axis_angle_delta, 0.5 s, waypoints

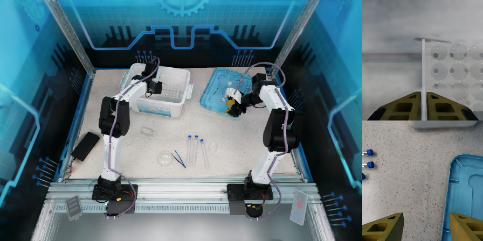R 383 -226 133, 15 68 -72, 98 -20 1, 40. L 547 147 77, 54 -10 -84, -18 -98 0, 2. Camera -165 2 959, 50 0 -87, 0 -100 0

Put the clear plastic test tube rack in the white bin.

right rotation: 0.92 0.40 -0.02 0.1; gripper: 4.0
left position: -1.1 0.3 -2.4; rotation: 0.20 0.97 0.10 2.8; gripper: 0.0
